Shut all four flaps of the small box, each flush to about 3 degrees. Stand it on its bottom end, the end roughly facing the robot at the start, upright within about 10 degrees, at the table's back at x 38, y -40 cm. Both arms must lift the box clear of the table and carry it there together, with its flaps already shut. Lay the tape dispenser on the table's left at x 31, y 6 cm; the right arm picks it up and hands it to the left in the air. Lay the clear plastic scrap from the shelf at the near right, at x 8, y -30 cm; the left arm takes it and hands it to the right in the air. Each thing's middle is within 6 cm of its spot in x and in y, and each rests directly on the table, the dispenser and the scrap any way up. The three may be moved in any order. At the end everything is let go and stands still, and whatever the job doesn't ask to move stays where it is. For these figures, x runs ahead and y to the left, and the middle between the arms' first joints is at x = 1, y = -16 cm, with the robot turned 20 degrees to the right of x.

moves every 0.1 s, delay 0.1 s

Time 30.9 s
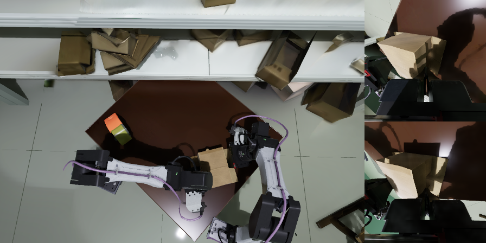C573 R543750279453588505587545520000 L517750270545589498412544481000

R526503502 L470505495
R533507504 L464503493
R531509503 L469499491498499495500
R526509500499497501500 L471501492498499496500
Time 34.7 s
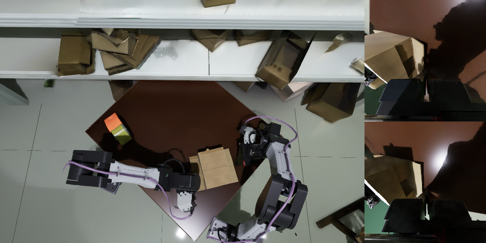C573 R553761282449586505585549521000 L509762270547588499414546478000

R505500503
R504499502
R504499502
R504499502
R502496501500500498500 L502496498499502502500
R501492500500500497500 L503493498499504503500
R498489500500500497500 L508488498499504502500
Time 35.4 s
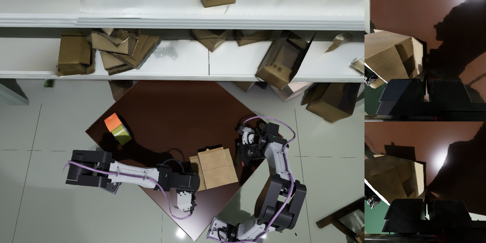C573 R553761282449586506585549520000 L508762270548588500414547478000

R495485499500501497500 L512485499499504501500
R493481498500501497500 L516482500499503500500
R489477497500501497500 L517480501499503499500
R485478495 L519484502499503499500
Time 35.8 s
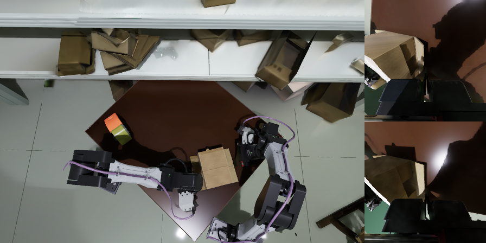C573 R552760283450586506585548521000 L511759270545589500413544478000

R482482493 L520489502499504499500
R480489490 L522495503499504499500
R480494490 L522498503499504499500
R485498494 L519500501499504499500
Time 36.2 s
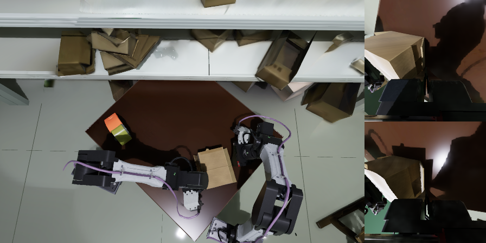C573 R548758281450587505585548521000 L514758271545590500413543478000

R491500498 L516500500498504498500
R491497506502494498500 L513497498499496497500
R489495511502485498500 L513493497499487497500
R487493516502478498500 L514490496499480496500
